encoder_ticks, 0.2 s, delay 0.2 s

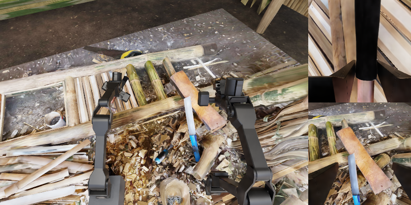R joints -1 70 73 -43 1 0, 354 -267 479, 77 -3 -64, -2 -100 1, 86. L joints -3 151 122 -33 -13 27, 608 269 167, 48 21 -85, -34 -85 -40, 28. Camera -100 34 1100, 56 -3 -83, -3 -100 1
2037,2843,2882,1555,2056,2044,86,2019,3767,3440,1676,1897,2353,28

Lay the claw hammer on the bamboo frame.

2037,2843,2882,1555,2056,2044,86,2020,3801,3494,1660,1886,2333,0
